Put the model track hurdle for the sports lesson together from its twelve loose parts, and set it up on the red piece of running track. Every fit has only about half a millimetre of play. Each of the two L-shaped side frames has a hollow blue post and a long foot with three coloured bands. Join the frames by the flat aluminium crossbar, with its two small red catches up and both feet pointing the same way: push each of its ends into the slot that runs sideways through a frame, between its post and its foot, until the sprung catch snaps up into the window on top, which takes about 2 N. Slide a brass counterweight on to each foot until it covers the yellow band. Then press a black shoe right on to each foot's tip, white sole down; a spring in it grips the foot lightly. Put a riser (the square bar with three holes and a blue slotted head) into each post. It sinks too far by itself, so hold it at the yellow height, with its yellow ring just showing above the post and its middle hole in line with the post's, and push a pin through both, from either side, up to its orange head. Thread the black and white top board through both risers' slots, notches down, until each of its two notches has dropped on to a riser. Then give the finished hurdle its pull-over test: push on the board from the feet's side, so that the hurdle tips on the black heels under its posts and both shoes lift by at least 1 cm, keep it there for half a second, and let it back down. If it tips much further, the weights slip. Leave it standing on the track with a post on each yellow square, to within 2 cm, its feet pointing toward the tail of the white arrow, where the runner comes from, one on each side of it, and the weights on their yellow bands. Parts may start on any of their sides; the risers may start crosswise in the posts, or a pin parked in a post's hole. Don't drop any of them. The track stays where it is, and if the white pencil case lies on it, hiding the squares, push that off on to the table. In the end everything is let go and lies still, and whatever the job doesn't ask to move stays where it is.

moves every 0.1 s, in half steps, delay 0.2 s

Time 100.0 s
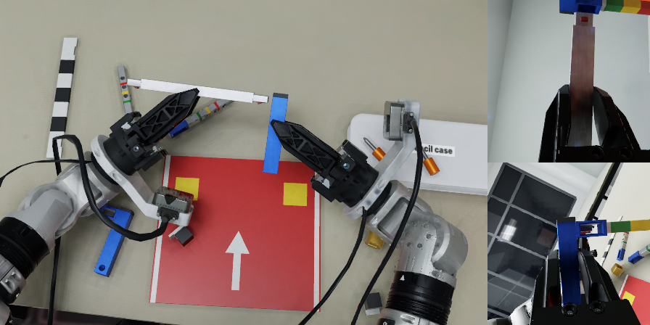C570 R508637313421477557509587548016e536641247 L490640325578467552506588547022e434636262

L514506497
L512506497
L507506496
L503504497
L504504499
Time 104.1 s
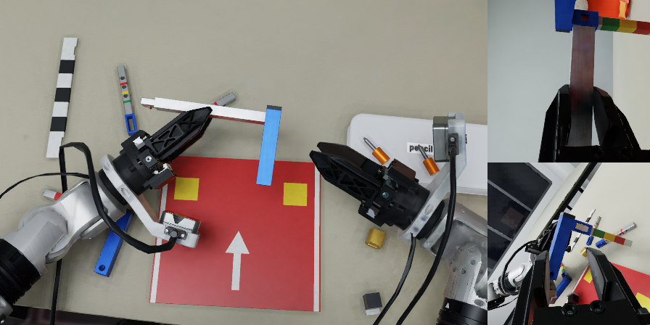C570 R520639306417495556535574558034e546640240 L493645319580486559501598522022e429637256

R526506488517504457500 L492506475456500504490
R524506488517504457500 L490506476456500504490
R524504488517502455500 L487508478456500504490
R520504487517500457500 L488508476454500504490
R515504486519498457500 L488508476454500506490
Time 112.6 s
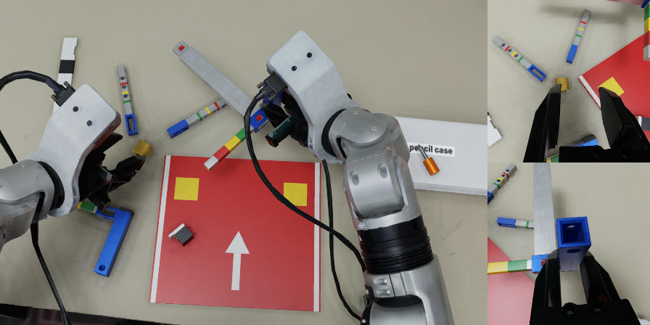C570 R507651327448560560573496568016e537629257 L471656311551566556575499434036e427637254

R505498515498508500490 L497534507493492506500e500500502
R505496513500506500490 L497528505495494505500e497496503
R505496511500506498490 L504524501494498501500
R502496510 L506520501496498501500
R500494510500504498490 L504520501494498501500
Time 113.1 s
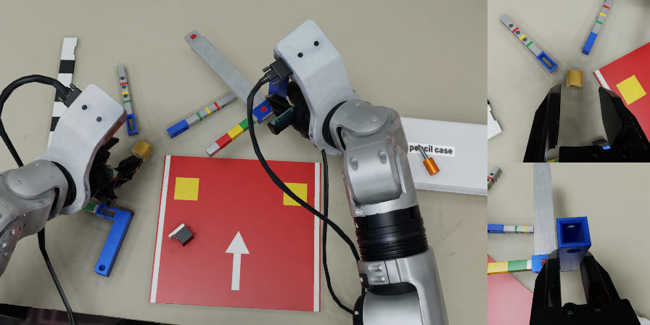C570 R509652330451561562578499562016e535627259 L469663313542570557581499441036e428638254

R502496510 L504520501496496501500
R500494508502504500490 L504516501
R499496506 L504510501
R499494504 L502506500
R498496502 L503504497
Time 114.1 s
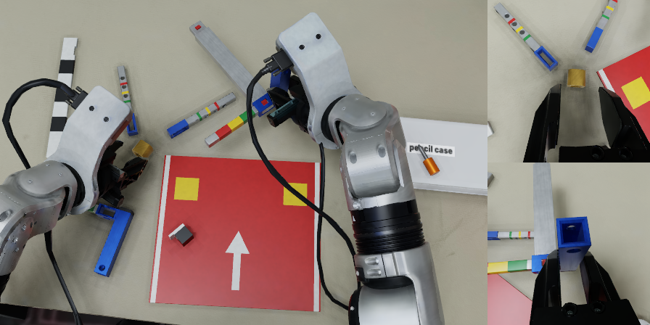C570 R510652332453561564581499559016e534627260 L469667314541572556582497443036e430639254

hold
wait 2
L502512508
L505522515
L504526520
L506522517
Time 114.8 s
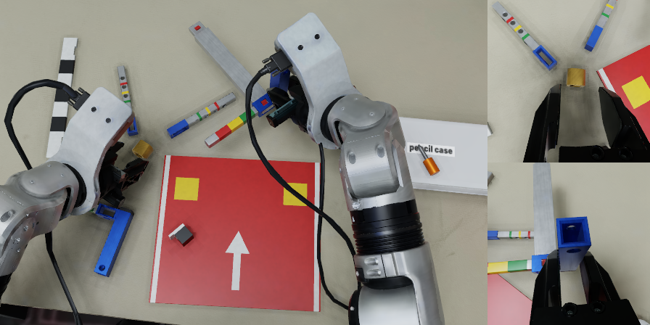C570 R510652332454561564580499559016e534627260 L469669314541572556582498443036e430639254

L507518513
L508516510
L508514508
L508512510
L507512511
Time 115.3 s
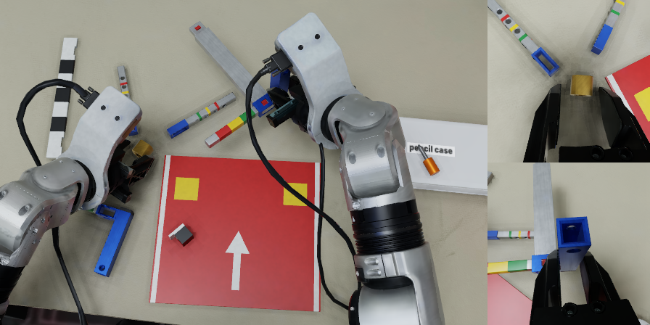C570 R510652332454561564580499559016e534627260 L470673317540573556582498443036e431639255

L506508509
L505506505
L505500503502500498464
L502500502502500498465
L500500502500498498479
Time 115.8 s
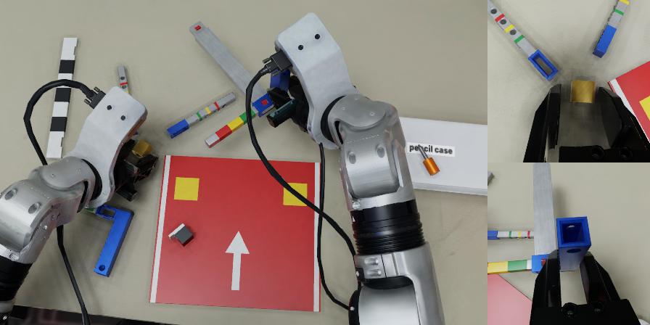C570 R510652332454561564580499559016e534627260 L471675318540572556582498443029e432639255

L500500502500498498482
L500500502500498500482
L500500500500500500481
hold
hold
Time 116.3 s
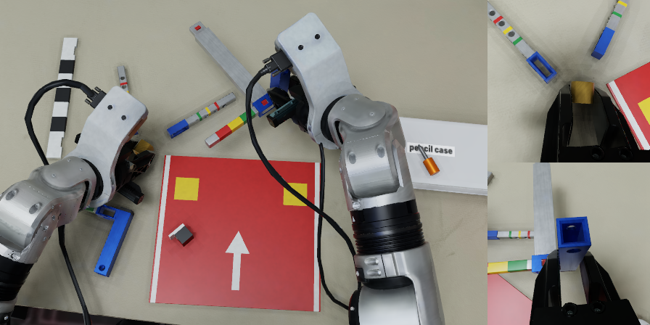C570 R510652332454561564580499559016e534627260 L472675318541572556582498443020e432639255

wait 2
L500478500
L502454498500502500490
L527440484505518497490
L549442471508534492490
L559452462506538492490
L559464460503534495490
L552470466502528498490
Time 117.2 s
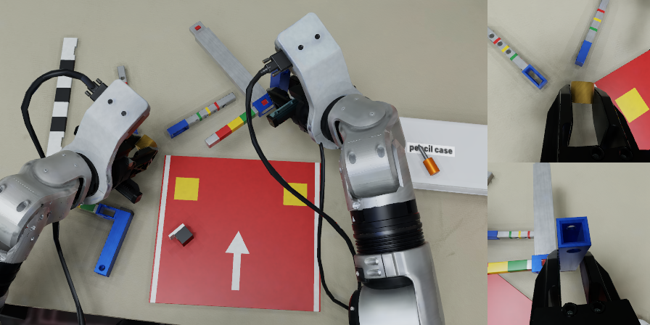C570 R510652332454561564580499559016e534626260 L475667316547570554576498435020e431637257

L539476473500522498490
L525484482500516498490
L523490491498512500490
L524492497498508502490
L524492499498508500490
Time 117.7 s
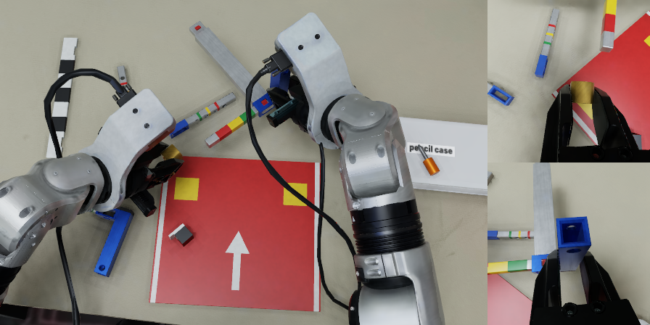C570 R510652332454561564580499559016e534626260 L483662310556569545564498424020e431636260

L520498498496506501490
L518498500498506500490
L518498500498506500490
L520498500496506501490
L514498499
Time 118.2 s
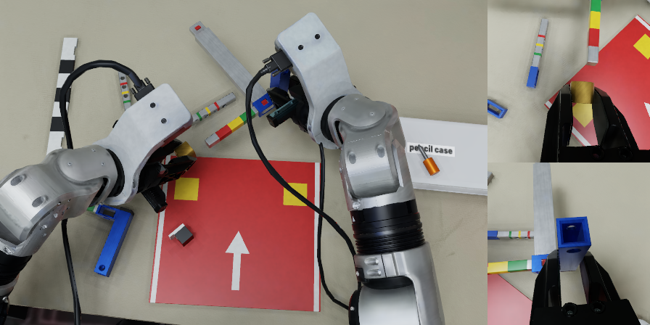C570 R510652332454561564580499559016e534626260 L487660310558570542561498421020e433635263

L510498498
L503500497
L503498497
L506498499
L504498499
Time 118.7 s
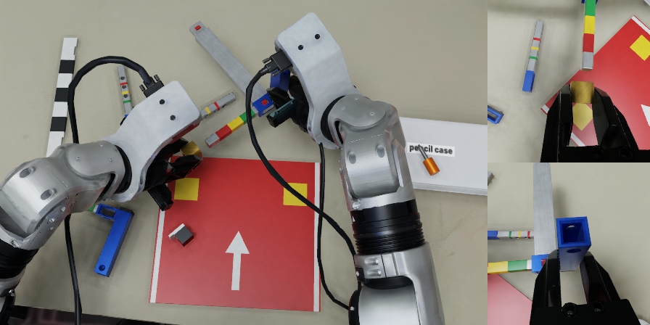C570 R510652332454561564580499559016e534626260 L489660310558571540559497420020e434634264

L504498499
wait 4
L507500503
L512498506
L512500506
L505502505
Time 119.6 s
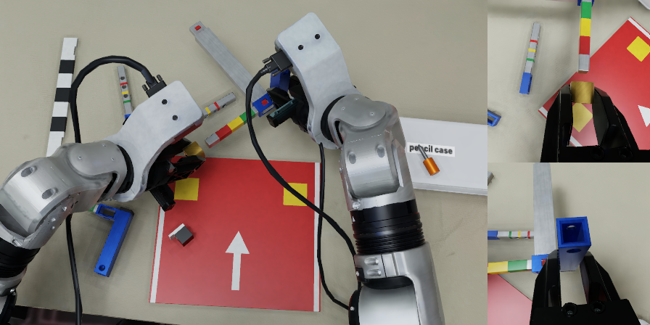C570 R510652332454561564580499559016e534626260 L490660310559571539558496419020e435634265

L503504505
L504502507
L506502509
L504502507
L501500506e495492505
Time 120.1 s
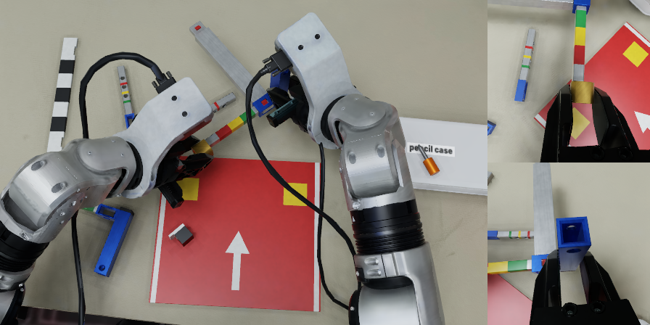C570 R510652332454561564581499559016e534626260 L492660310559571538558495419020e436634266

L499498504e493492504
hold
hold
hold
hold
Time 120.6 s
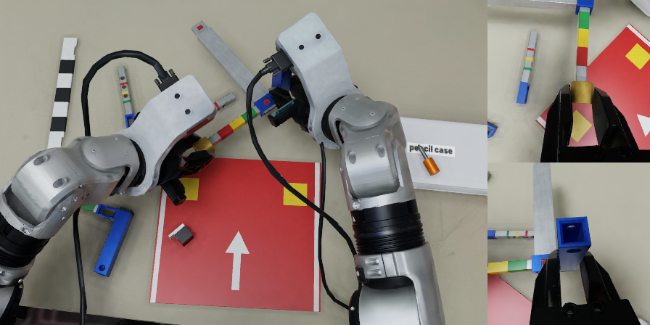C570 R510652332455562564581498559016e534626260 L493660311559571539559496419020e436633267

L496500501
L496502499502502498490
L500502500
L505502503
L505502503
L503502503
hold
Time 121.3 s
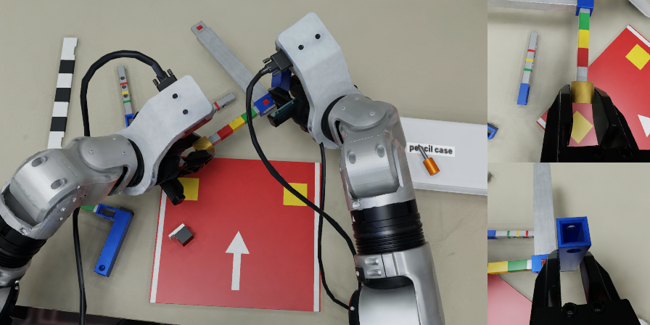C570 R510652332454562564581498559016e534626260 L493660311560570539558496419020e435633267

hold
hold
hold
L505500503
L507500505
